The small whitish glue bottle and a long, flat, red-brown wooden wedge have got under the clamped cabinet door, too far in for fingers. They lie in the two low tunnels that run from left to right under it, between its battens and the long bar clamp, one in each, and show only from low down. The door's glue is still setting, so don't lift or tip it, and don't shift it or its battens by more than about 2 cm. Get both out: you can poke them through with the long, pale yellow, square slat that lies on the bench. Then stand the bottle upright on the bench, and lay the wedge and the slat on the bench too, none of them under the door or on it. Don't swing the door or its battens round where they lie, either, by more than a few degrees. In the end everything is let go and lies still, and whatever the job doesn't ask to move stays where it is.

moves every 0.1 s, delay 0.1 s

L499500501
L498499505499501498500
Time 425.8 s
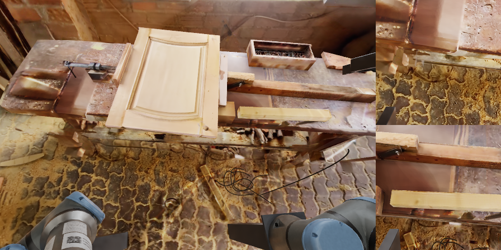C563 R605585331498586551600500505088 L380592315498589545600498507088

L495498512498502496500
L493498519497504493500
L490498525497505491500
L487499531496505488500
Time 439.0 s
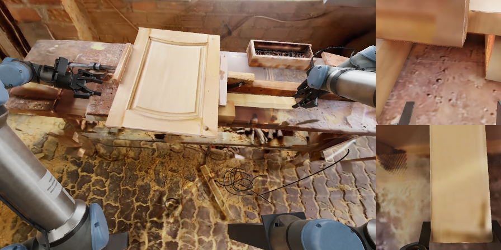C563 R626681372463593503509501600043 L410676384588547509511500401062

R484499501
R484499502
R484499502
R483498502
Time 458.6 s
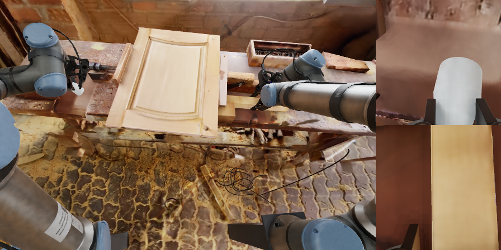C563 R580688374462593503507500600062 L380669381474594522496521402031

R499500501500500500460 L494503499500500514490
R499499501500500500460 L493503499500500514490
R499498501500500500460 L493504499501500514490
R499497501500500500460 L493505499500500514490
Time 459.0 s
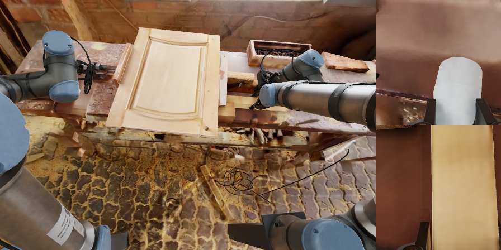C563 R580688374462593502507501600043 L377669381457588522492521403031

R499497501500500500460 L495506498500501512490
R499496501501500500460 L496507499500501510490
R499495501501500500460 L497509499500500507490
R499495501 L498510500500500506490
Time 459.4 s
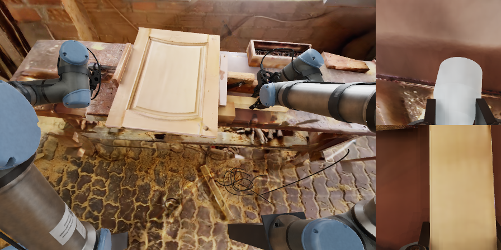C563 R580687374462593502507500600043 L375671380446581523489520403031

R505495501 L499511499
R510494501 L501511500
R515494501 L501512499
R514495501 L501512500
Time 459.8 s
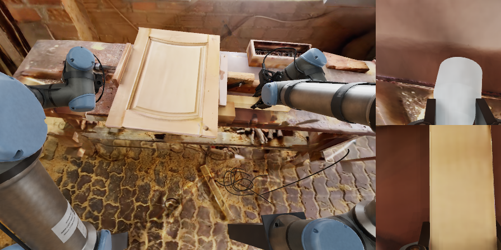C563 R583686374463593502507501600043 L375674380443579523488520403031

R514497501 L501511499
R514497501 L501509500
R515497501 L501508500
R515497501 L501507500
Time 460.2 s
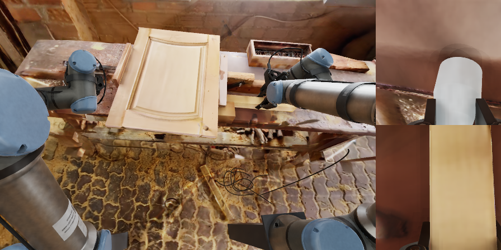C563 R588686373463593502507501600043 L375677380443579523488520403031

R515497502 L501506500
R515497501 L501506500
R515497501 L501505499
R514498501 L501504499
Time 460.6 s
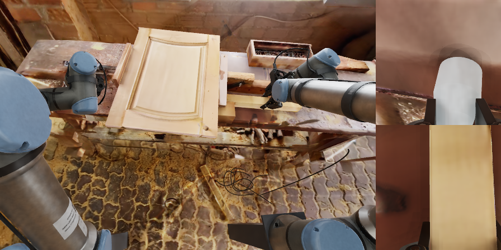C563 R594686373463593502507501600043 L375678380443579523488520403031

R514498502 L501503499500500500540
R514498501 L500502500500500500540
R515499500 L501502500500500500540
R515498501 L501502500499500500535
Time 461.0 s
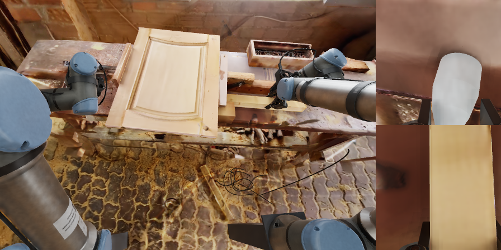C563 R599686373463593502507500600043 L375679380443579523488520403050

R515499501 L500501500499500500524
R515499501 L500500500500500500512
R515499501
R515498501
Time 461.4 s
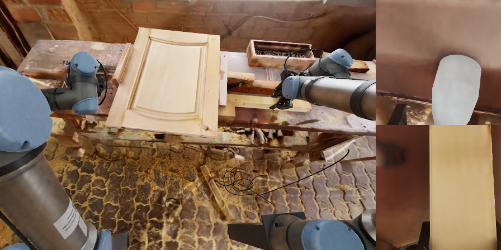C563 R605686373463593502507500600043 L375679380443579523488520403074

R515499501
R515499500
R515499501
R515499501
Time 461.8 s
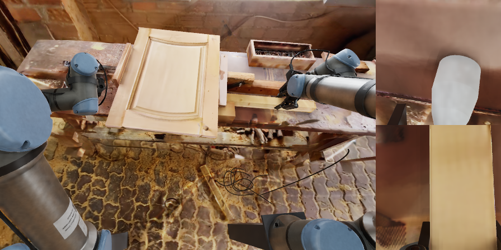C563 R610686373463593502507500600043 L375679380443579523488520403074

R515499501
R515499500
R514499500
R515499501
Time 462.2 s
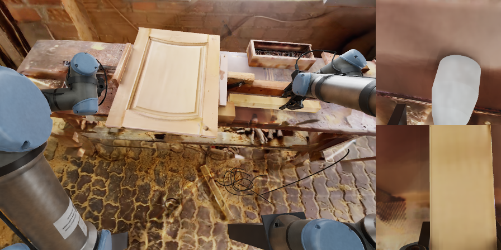C563 R616685372463593502507500600043 L375679380443579523488520403074

R510488502 L501489500
R506477503 L502478499
R502457504 L505458498
R503446504 L507447497
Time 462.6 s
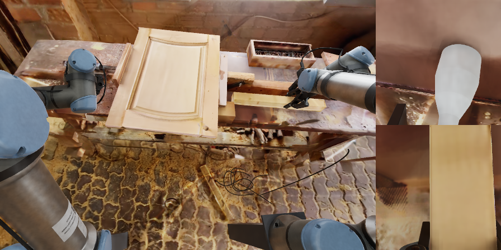C563 R619679373462593502507501600043 L376672380443579523488520403074

R504438505 L508438497
R504438504 L508440497
R503446504 L507448498
R502454503 L506456498
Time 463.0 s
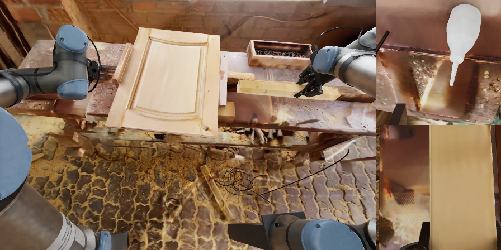C563 R620657374463593502507501600043 L378650379443579523488520403074

R502475503 L504476499
R501487502 L502490500
R500498501
R500498501
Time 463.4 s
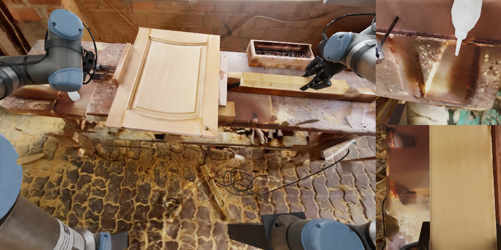C563 R620651375462593503507500600043 L379644379443579523488520403074

R500498501
R500498501
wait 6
R500500506
R501501523
R501505546500499500490
R501511564
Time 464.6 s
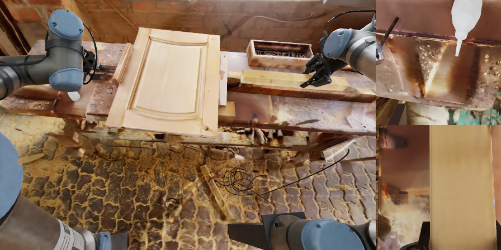C563 R621651382462593503507499600043 L379644379443579523488520403074

R500516573
R500521573499499500490
R499524566
R499523552499498500490
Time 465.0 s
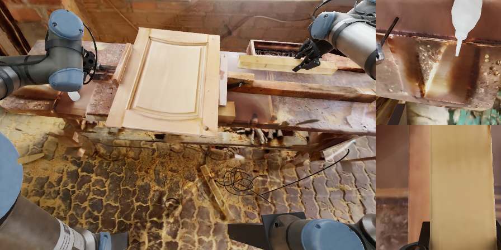C563 R622657409462593503506499600043 L379644379443579523488520403074

R498517533
R498510514
R498505502
R499503499
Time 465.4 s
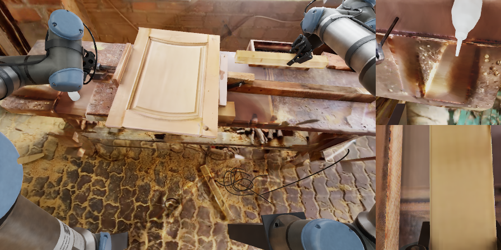C563 R622660417462593502505500600043 L379644379443579523488520403074

R499503499
R499503499
R499503499
hold
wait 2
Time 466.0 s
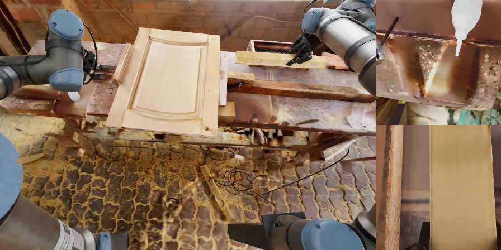C563 R622661417462593502505500600043 L379644379443579523488520403074

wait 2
R500505500 L502499505498500497500
R500511500 L504499510497500493500
R500515501 L505499514495500491500
R500516501 L505500514495500491500
R500516501 L505499514495501491500
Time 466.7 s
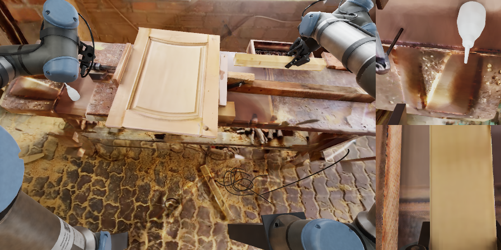C563 R622666417462593502505500600043 L381643383451585519489516402074

R500515500 L505499513496501492500
R500514500 L505499513496501492500
R499515501 L505500513496500492500
R499516501 L505499514495500491500
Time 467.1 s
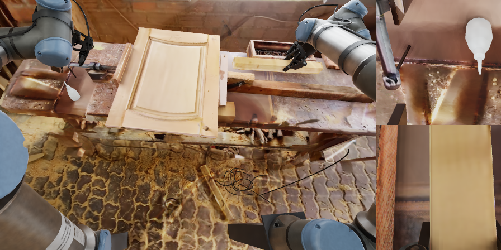C563 R621671417462593502505500600043 L383643388460591515490512401074

R500515501 L505499513496500492500
R500514500 L505499513496500492500
R500514501 L504500512496500492500
R500515500 L504500513496501492500
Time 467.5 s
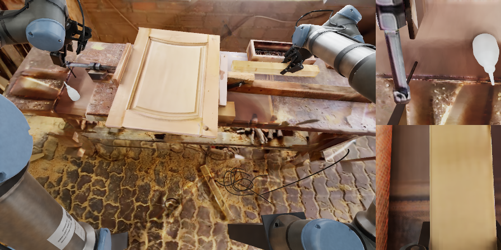C563 R621677417462593502505500600043 L385642393470595510491508401074

R500515501 L505501513496501492500
R498515500 L506502514496501493500
R497514501 L505502514496500493500
R493512501 L505502513497500493500
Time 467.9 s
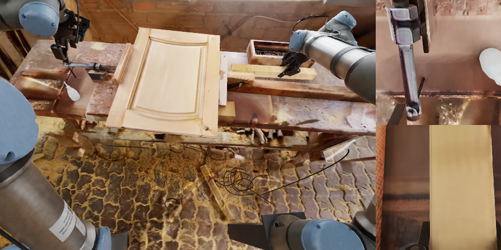C563 R621682417462593502505500600043 L388643398479598506490503401074

R491510501 L505502513498500493500
R487507501 L506503513498501494500
R486504501 L505503513498501494500
R485502501 L505503513498501494500
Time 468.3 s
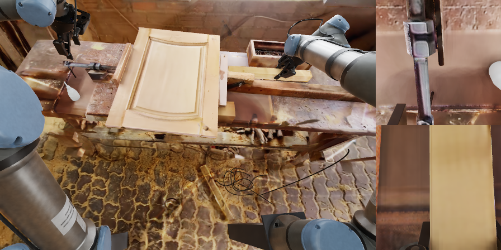C563 R617685418462593502505500600043 L390643403487599503489502401074

R485501501 L505504513498501494500
R485499501 L506504513498501495500
R484498501 L506505513498501495500
R485497501 L506505513499500495500
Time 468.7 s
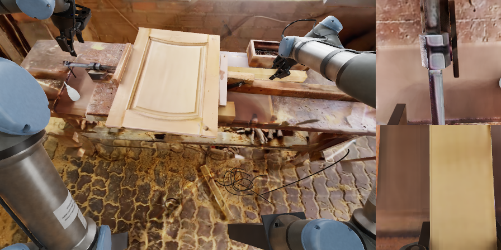C563 R611686418462593501505501600043 L392645408494600501488500401074

R485497501 L505506512499500495500
R485496501 L505506512499501495500
R484497501500499500490 L505506513499501495500
R483497501 L506506514499501495500
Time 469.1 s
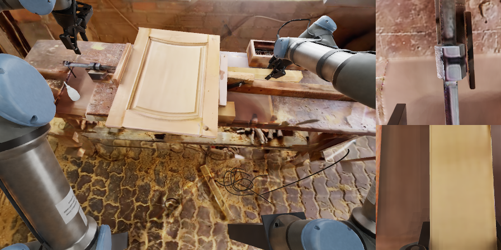C563 R605686418462593501504501600043 L395647413500600500486500401074

R483497501 L506506513499500496500
R484497501 L506506513499501496500
R487497501 L505505511499501496500
R487497501 L506505511499501496500
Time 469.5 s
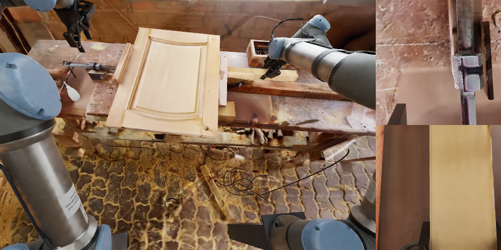C563 R600686418462593500504501600043 L397648418505600499486500401074

R486497501 L506506511499501496500
R485496501501499500490 L506507512500501496500
R485497501 L506507512500501496500
R485497501 L506507512499500496500
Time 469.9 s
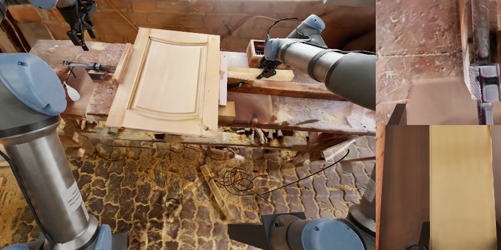C563 R594686418463593500503501600043 L399651422510600499484500401074

R484498501 L506507512499500496500
R485498502 L506508511499501496500
R485499502 L506509510500501496500
R491499502 L506510510499501497505
